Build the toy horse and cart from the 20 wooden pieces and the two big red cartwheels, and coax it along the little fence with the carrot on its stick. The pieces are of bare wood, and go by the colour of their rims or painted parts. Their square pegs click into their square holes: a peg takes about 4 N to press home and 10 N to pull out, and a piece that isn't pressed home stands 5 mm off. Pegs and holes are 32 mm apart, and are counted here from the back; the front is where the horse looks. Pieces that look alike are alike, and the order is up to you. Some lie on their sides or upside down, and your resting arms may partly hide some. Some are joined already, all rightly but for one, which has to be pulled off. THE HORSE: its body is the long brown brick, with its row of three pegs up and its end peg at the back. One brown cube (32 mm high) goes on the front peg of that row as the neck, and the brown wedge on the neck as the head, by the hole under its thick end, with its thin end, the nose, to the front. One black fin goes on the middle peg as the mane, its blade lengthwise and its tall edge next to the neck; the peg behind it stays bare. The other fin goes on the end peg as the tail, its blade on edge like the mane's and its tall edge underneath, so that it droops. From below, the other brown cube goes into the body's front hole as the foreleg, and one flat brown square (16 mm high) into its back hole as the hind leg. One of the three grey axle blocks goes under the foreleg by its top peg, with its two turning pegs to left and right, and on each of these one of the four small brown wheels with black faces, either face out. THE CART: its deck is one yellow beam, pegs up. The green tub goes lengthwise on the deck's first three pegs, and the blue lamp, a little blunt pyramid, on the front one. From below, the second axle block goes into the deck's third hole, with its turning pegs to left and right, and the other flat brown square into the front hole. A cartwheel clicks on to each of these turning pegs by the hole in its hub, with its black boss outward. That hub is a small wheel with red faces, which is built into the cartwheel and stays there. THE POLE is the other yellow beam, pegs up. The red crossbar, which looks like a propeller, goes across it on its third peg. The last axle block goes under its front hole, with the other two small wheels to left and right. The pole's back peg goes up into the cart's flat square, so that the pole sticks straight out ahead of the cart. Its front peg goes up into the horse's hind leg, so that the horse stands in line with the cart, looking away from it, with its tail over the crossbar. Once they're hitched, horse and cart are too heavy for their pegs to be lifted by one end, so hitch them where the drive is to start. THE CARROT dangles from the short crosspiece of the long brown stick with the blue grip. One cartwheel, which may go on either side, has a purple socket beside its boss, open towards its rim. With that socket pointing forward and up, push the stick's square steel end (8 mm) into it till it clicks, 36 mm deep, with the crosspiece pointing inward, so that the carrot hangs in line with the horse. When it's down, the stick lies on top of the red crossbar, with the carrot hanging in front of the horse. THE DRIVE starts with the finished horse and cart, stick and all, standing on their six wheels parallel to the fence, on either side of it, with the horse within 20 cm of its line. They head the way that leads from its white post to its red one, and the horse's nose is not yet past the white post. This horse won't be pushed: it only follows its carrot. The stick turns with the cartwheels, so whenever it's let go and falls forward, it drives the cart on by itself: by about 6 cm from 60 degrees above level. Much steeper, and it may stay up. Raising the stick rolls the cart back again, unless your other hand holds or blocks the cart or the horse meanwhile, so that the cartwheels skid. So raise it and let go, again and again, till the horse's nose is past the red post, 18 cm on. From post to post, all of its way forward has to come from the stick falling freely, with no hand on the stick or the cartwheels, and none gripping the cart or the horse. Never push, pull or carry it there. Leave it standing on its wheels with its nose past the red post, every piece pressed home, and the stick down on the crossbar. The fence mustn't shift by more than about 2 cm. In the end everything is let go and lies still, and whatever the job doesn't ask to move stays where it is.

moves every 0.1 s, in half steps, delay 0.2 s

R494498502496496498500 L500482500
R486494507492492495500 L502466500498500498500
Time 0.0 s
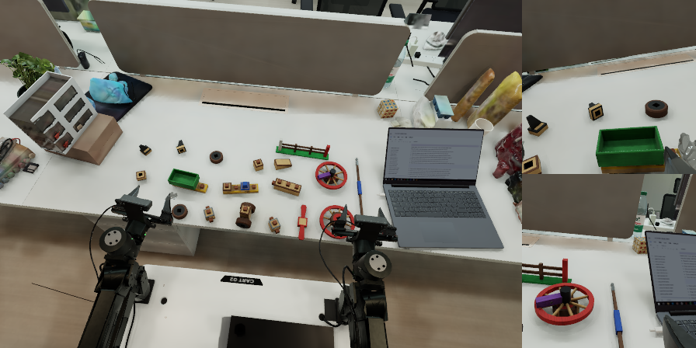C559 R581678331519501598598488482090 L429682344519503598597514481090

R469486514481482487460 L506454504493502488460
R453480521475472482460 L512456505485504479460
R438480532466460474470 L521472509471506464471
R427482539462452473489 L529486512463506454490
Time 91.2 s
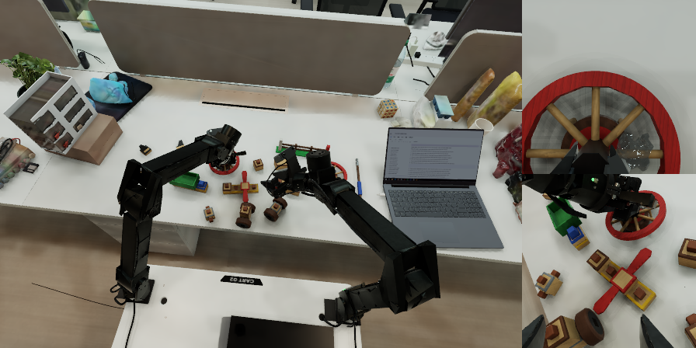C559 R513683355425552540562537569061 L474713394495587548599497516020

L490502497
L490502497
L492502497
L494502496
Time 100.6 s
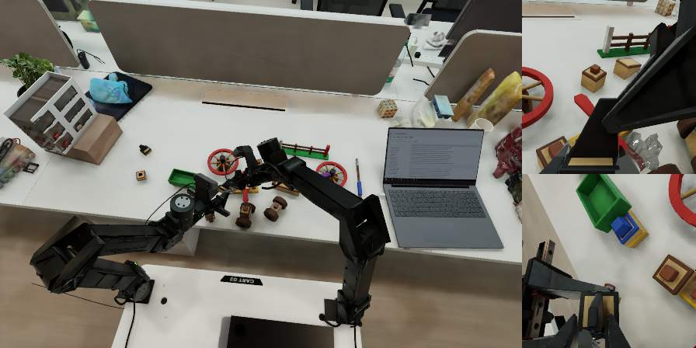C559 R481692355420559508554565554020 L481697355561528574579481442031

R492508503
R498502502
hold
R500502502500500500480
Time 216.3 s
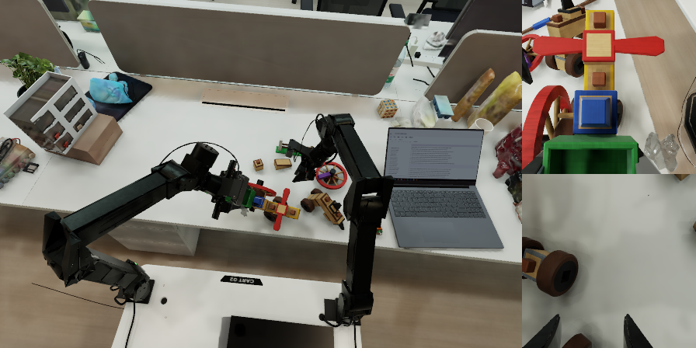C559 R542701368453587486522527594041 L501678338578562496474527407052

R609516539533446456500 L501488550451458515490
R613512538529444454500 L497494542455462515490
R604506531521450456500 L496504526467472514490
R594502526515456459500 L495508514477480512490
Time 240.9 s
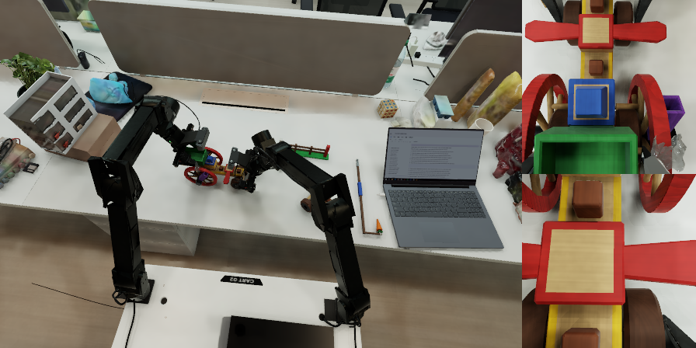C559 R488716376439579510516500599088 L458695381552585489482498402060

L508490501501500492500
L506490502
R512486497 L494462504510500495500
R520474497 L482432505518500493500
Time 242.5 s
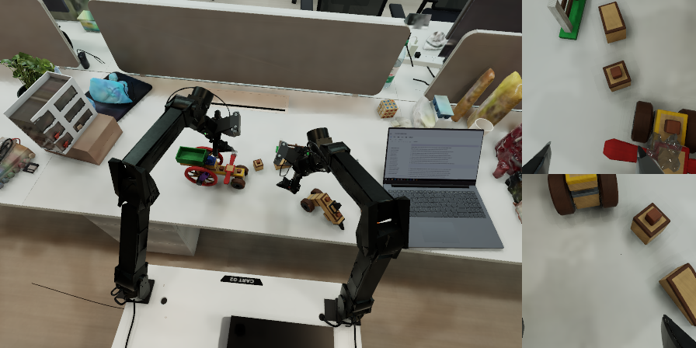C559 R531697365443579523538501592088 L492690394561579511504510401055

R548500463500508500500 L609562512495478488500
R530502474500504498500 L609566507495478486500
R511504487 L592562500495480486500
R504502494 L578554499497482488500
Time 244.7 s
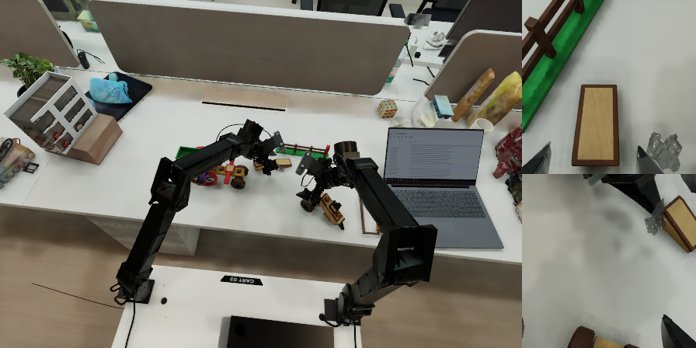C559 R542696358445579528545500589088 L527715393567572517524499403055

L523520506
L516516505
L510506503
L506504502
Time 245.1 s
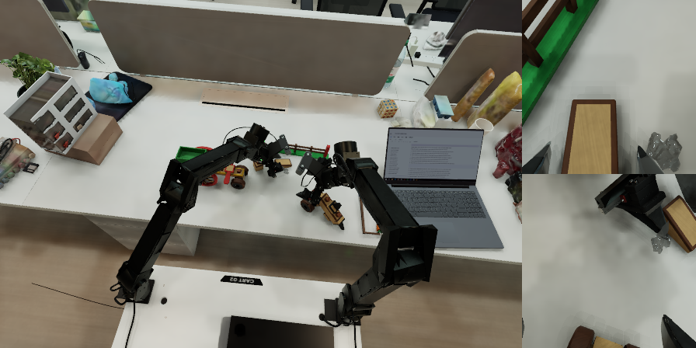C559 R542696358445579528545500589088 L531719394567572516524499403055

L502500502
L500498500
L500498500500500498460
L500498500500500498460
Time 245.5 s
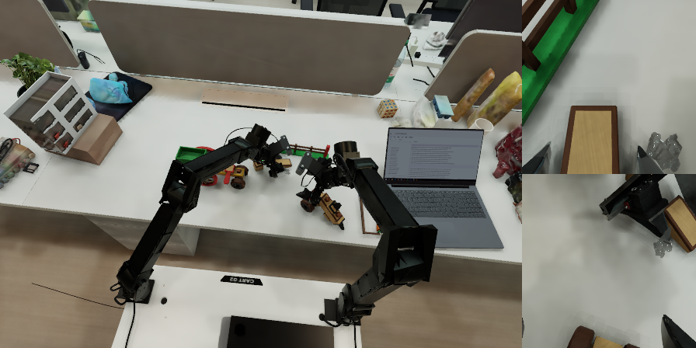C559 R542696358445579528545500589088 L531720394567572516524499403055

L498496500500500498461
L498496500500500498470
L498498498500500500470
L498498498500500500470
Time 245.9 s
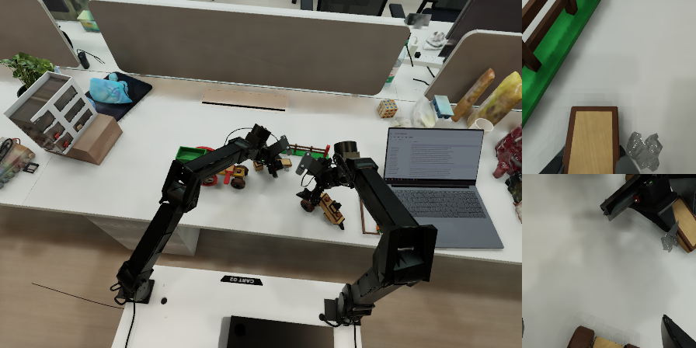C559 R542696358445579528545500589088 L532720394568572517525500403031

hold
hold
hold
hold
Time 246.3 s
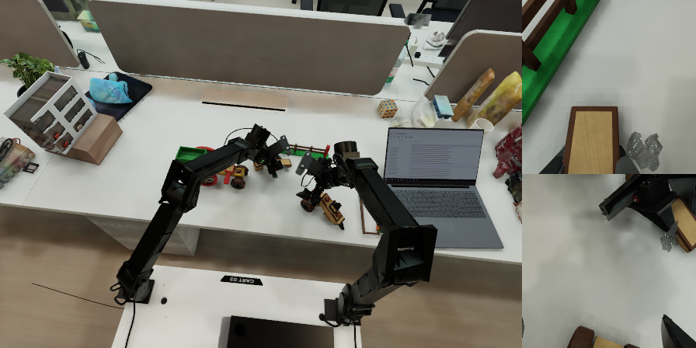C559 R542696358445579528545500589088 L531720394568572517525499403031

L500484500
L500470502
L492458495
L483452489502498498490
L458446471500494498490
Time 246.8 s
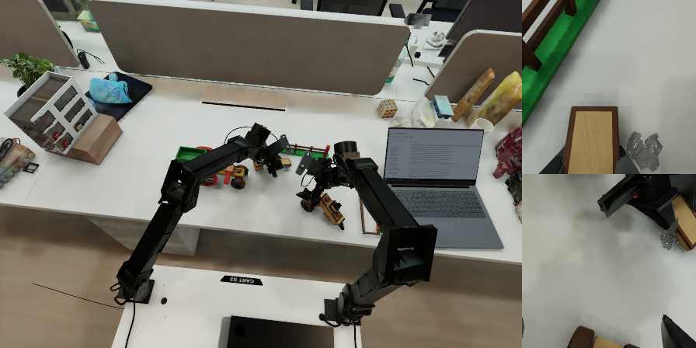C559 R542696358445579528545500589088 L531716393567572516525499403031

L437444456500492500490
L428442451504490498490
L430448451506490498490
L451468463504494498490
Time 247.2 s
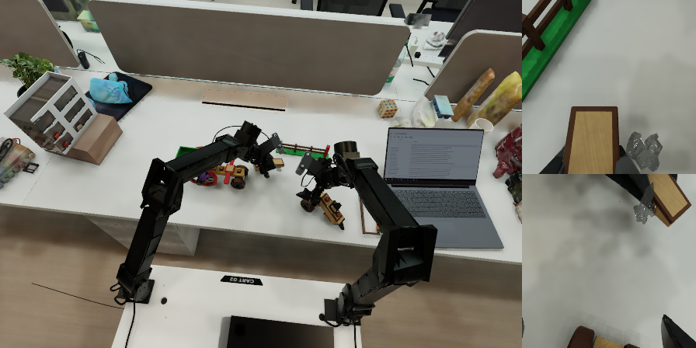C559 R542696358445579528545500589088 L519706384567572518529498404031

L470482478
L485498493502496500490
L492506505
L495506510
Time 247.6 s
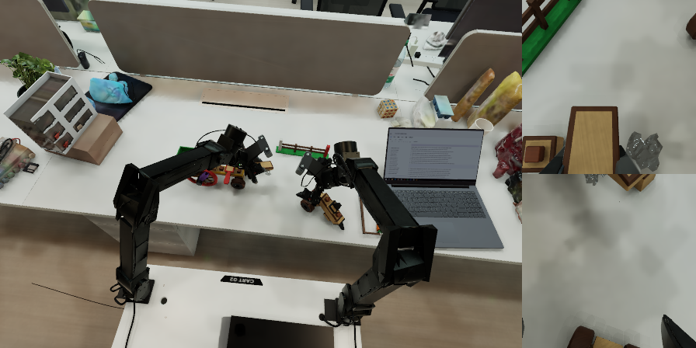C559 R542696358445579528545500589088 L511702378566572521532498405031

L495504510
L499504508
L502502504
L504504504
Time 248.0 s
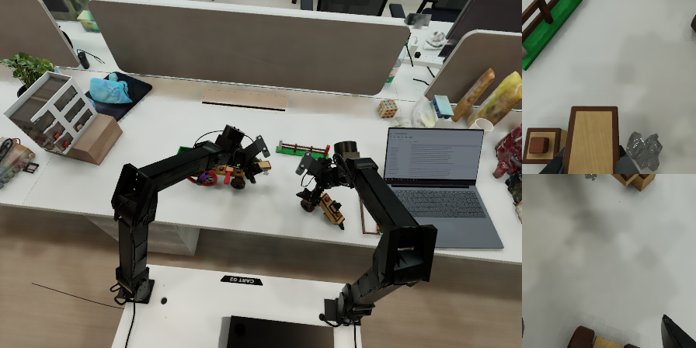C559 R542696358445579528545500589088 L510702379566572522533499406031

L504504504
L502504504
L502504502
hold
hold
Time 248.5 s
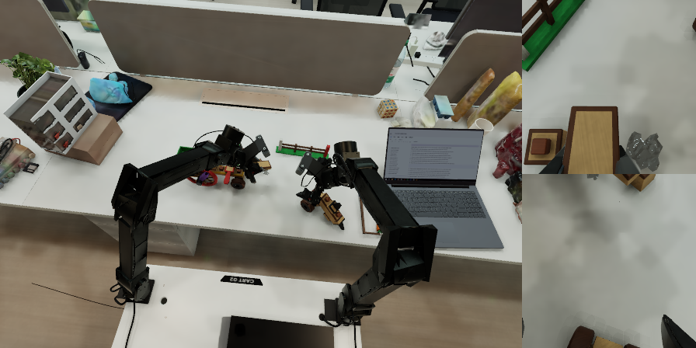C559 R542696358445579528545500589088 L510702379566572522533499406031

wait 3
L506506526
L509512549
L506516554
L503514546498504500490
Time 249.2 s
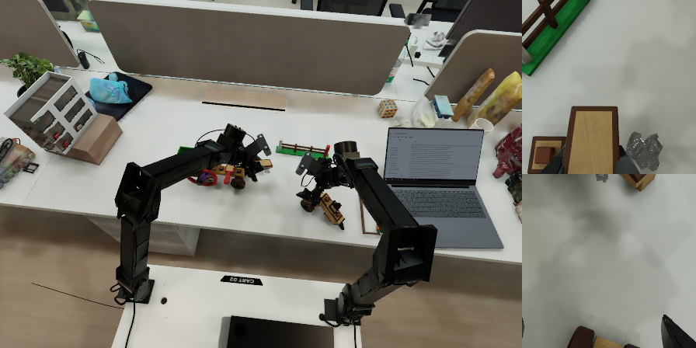C559 R542696358445579528545500589088 L513704384566571523533500406031

L506506528
L507502512
L502502504
L496506502
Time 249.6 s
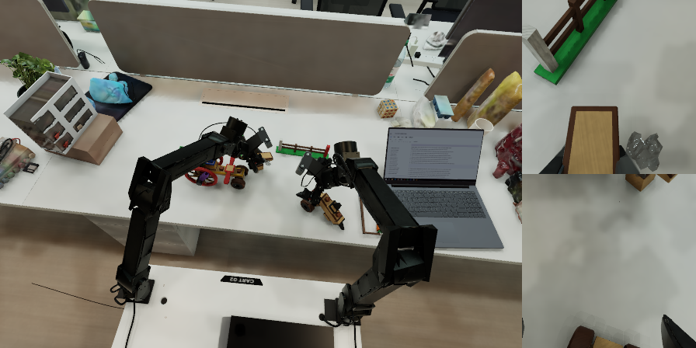C559 R542696358445579528545500589088 L513706392566572522533500405031

L492506503
L494504504498500498490
L496502500
hold
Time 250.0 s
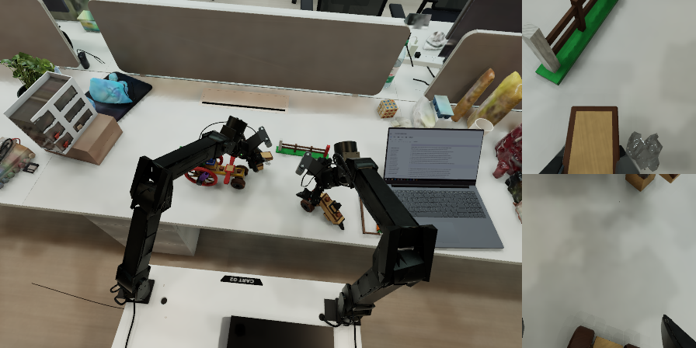C559 R542696358445579528545500589088 L512707393566572522533499406031

hold
hold
hold
hold
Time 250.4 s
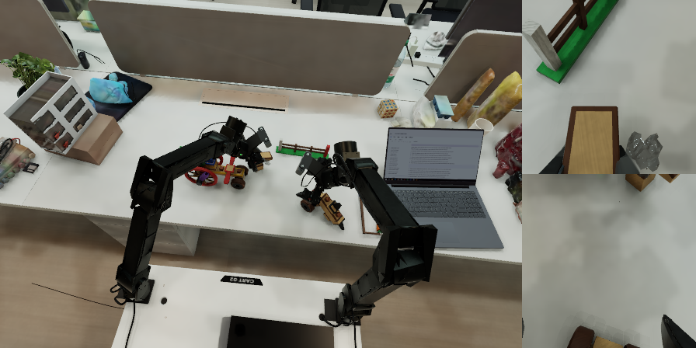C559 R542696358445579528545500589088 L512707392566572522533499405031

hold
hold
hold
hold
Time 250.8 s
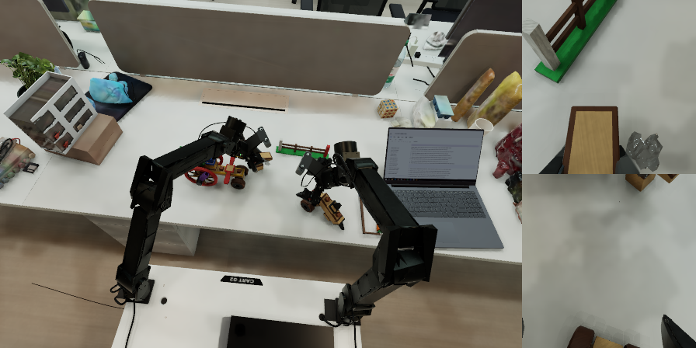C559 R542696358445579528545500589088 L512707392567571521532498405031

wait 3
L498500502
L494502502502498502490
L496504502
L498506504
L498506504
L498508504
L498508504
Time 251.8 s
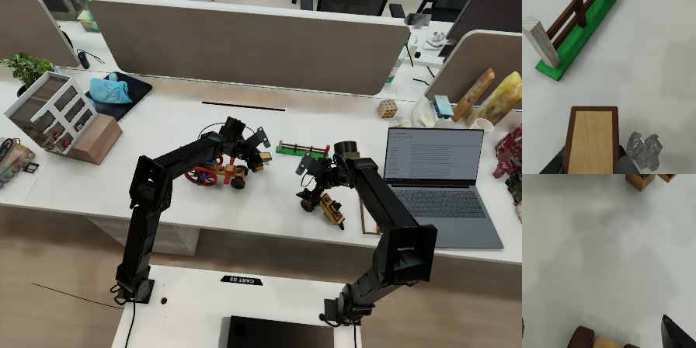C559 R542696358445579528545500589088 L511708392567571522533498405031

L498506504
L498510504
L498510504
L498512504
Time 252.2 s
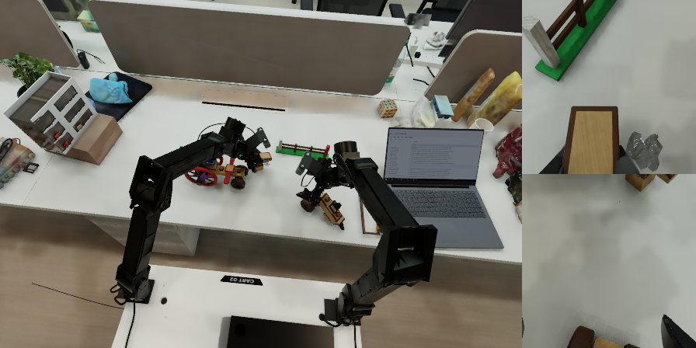C559 R542696358445579528545500589088 L511708392567571522533499405031

L498514502
L500516502
L502516502
L498518504
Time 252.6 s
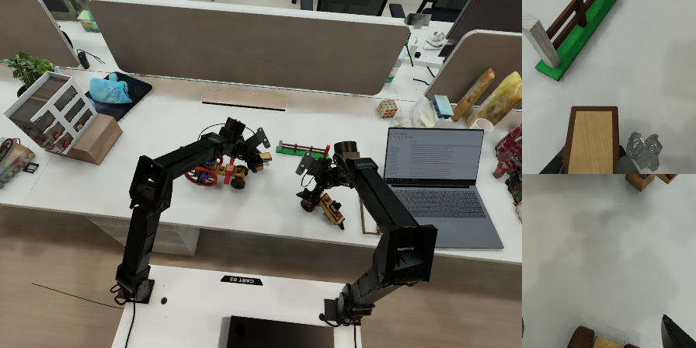C559 R542696358445579528545500589088 L512708392567571522533499405031

L496520504
L492532499496498506490
L489546493493498509490
L485552489489496511490
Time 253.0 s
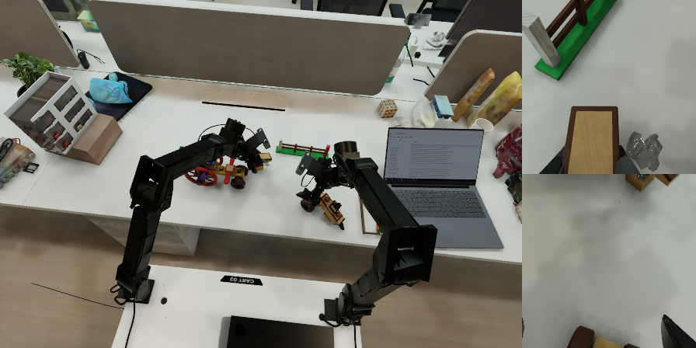C559 R542696358445579528545500589088 L511710393567571522533499406031

L481554485487496515490
L481552485489496513490
L483546485489496513490
L483544487489496513490
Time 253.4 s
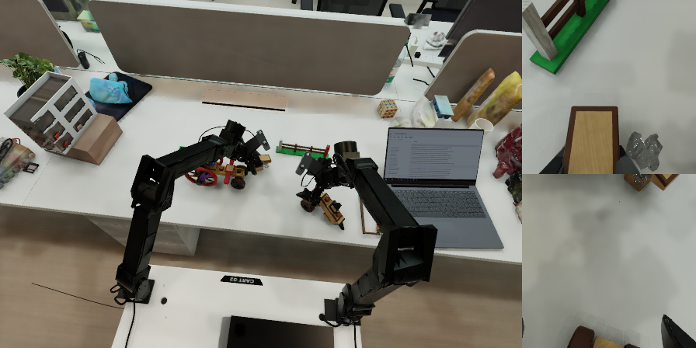C559 R542696358445579528545500589088 L511712392566572522533498406031

L483544487489498513490
L483544487489498513490
L483544487491496513490
L485540487491498511490
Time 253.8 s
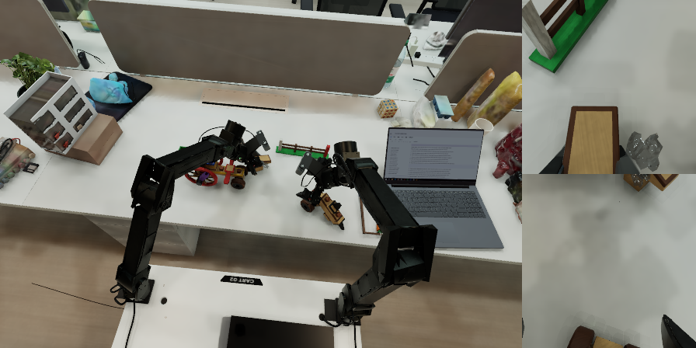C559 R542696358445579528545500589088 L511712392566572521533498406031

L485540485489498511490
L485540485489498511490
L485540487491498511490
L496516496496500504490
L506490506504500498490
R502498498496506502500 L504482506
R504496498492512503500 L502472504
R506490498480526503464 L504468504
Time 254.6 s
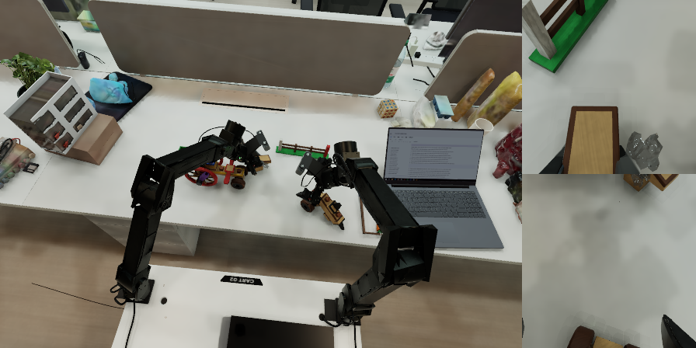C559 R542696358445579528546500589088 L511712392566572521533498406031

R510484495472540504464 L506464506
R510480493464552504478 L506470506506502498490
R511480489458560505500 L506478506506502498490
R513480489456566505500 L506482506
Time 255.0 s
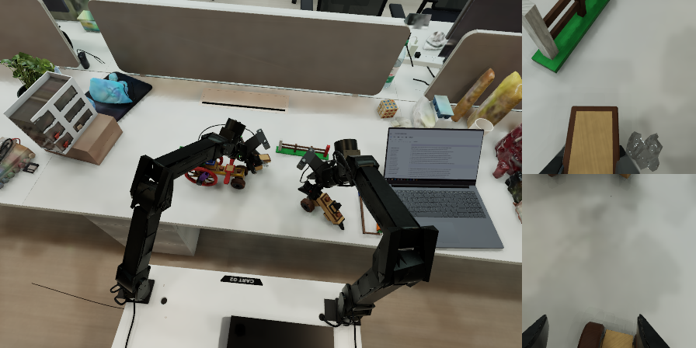C559 R543693357450583526567517572053 L511710392565573521533497406031

R515482487456568505500 L506480506506500498490
R515484487458568505500 L506480506506500498490
R515486487460570503500 L508480505506500498490
R517488487462570501500 L506484506
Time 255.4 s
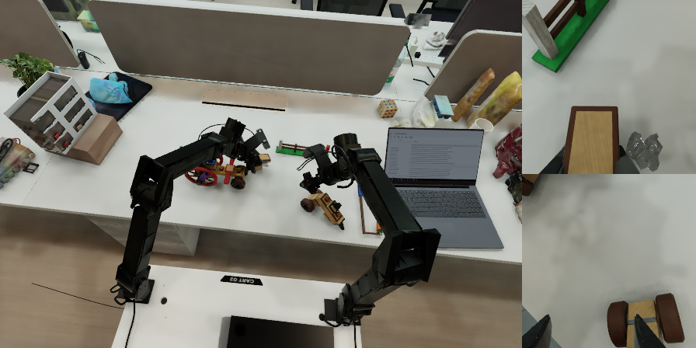C559 R545690356457587524587532538053 L511709392565573521533498406031

R517490485462572501500 L504490504
R517492485464572500500 L502496504
R517494485466572500500 L500496502
R519494485468574498500
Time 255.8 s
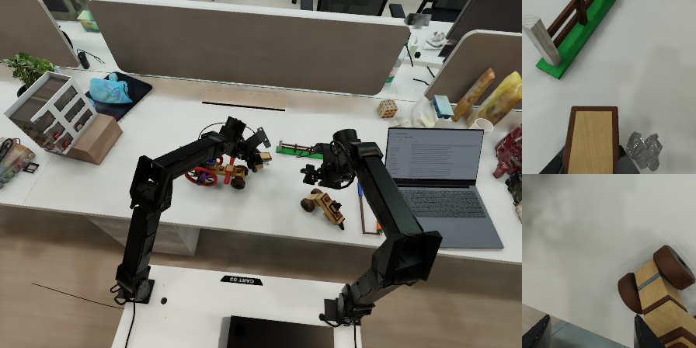C559 R548687354467592520593536490053 L511708393566572522533499406031

R519494485468574496500
R521496485470574496500
R521498485472576494500
R523500484473576492500
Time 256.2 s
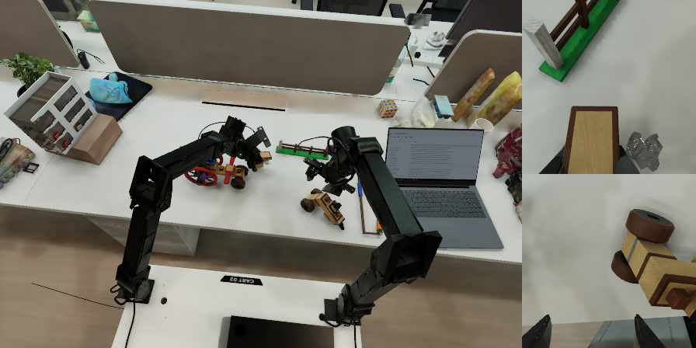C559 R551686351477596514575527439053 L511707393566572523533500406031

R521500485475576492500
R523500484477578490500
R525500484479578489500
R525502484481578487500
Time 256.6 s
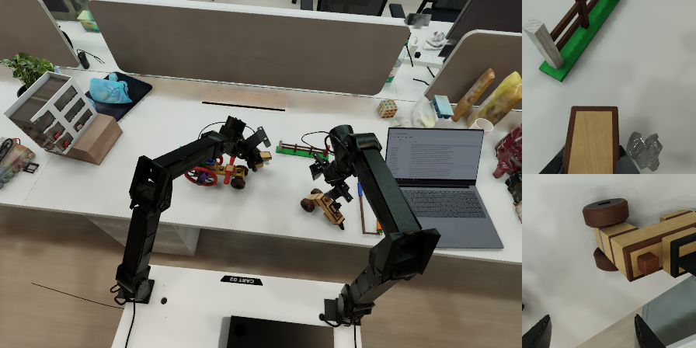C559 R555686349486599508539513409053 L511707393566572523533500406031

R525504484483578485500
R525504484485576483500
R527504484485578481500
R529506486489578481500
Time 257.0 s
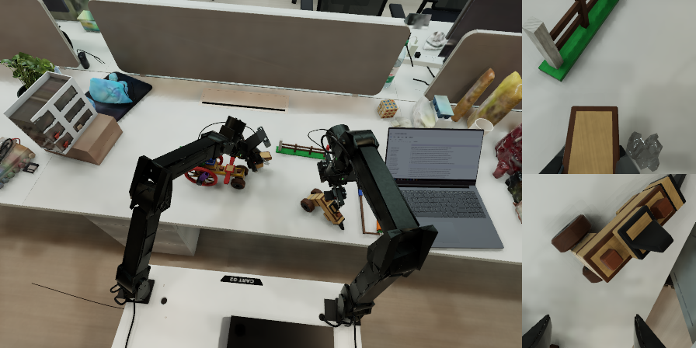C559 R558686347495600503499503400053 L511707393566572523533500406031

R529506484490578479500
R529506484492574476500
R527506484492572476500
R523510486492558478500
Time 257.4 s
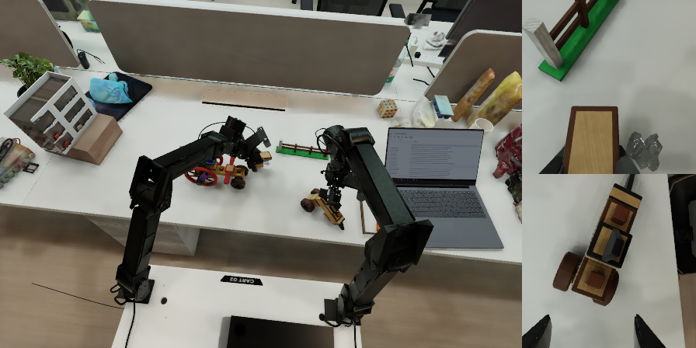C559 R562687345508600495449500414053 L511707393566572523533500406031

R519514489491544481500
R517534489489526487500
R517552487487512491500
R515552489491504493500
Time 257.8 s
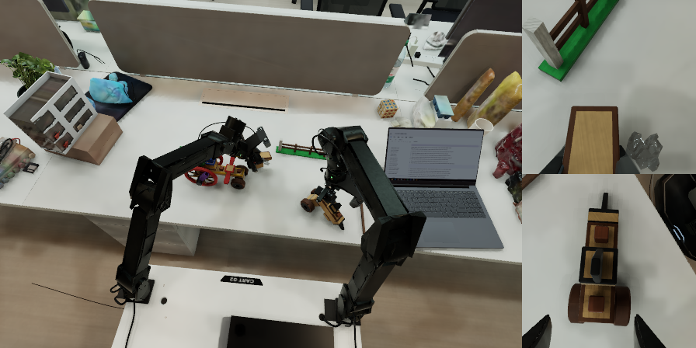C559 R564691343513598488430501429053 L511707393566572523533500406031

R516542493496502494500
R514520495
R510506497
R510500497
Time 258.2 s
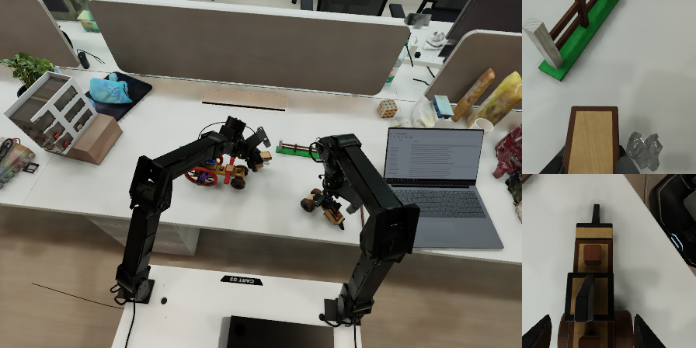C559 R565699342514598484429499430053 L511707393566572523533500406031

R510498495
R508498495
R508500495
R508500495
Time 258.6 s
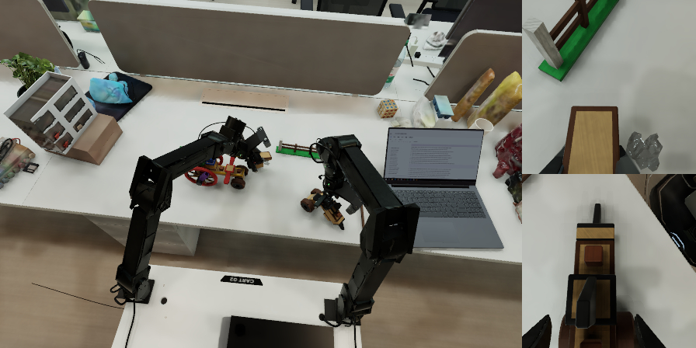C559 R566699342515598484429500430053 L511707393566572523533500406031

R504500496
R502500496
hold
hold
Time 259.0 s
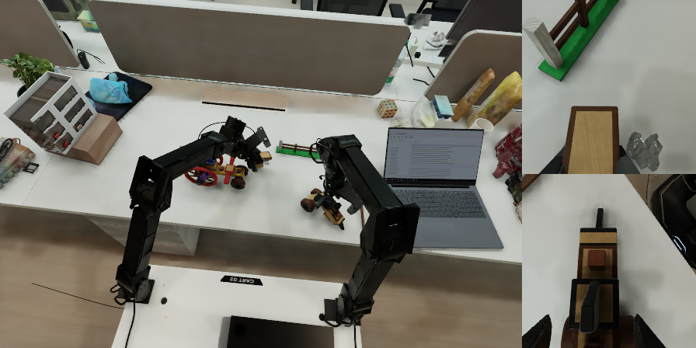C559 R566699342516597484429500430053 L511707393566572523533500406031

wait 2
R504512498
R506524494
R506532498
R506536500
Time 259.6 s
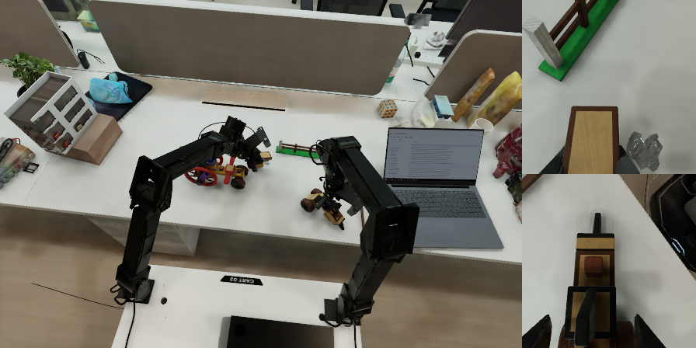C559 R567702340516597482428499430053 L511707393566572523533500406031

R504530502
R502522504
R502512506
R500508504
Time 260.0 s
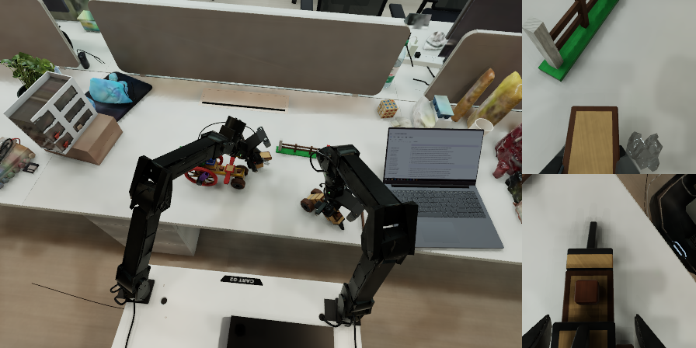C559 R568708339516597482428499431053 L511707393566572523533500406031

R500502504
R498498504
R498496504502498502460
R500498504502498502460
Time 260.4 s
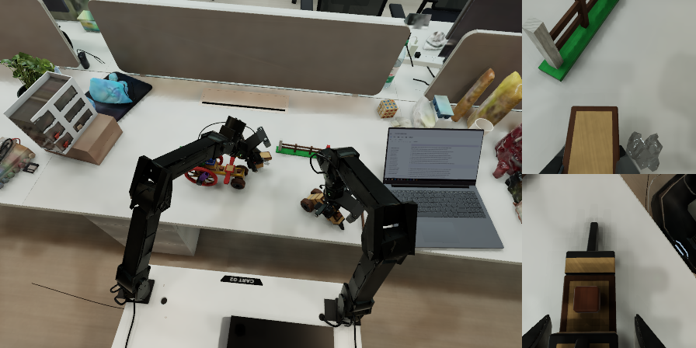C559 R568709339516597482428500431053 L511707393566572523533500406031

R498498504502498502461
R498498504502500502469
R498498504502500502469
R496498504502500502469
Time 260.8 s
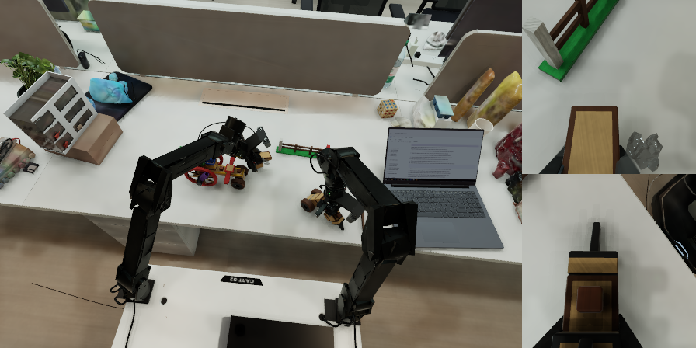C559 R568709339516597483428500430031 L511707393566572523533500406031

R496498504
R498498502
hold
hold
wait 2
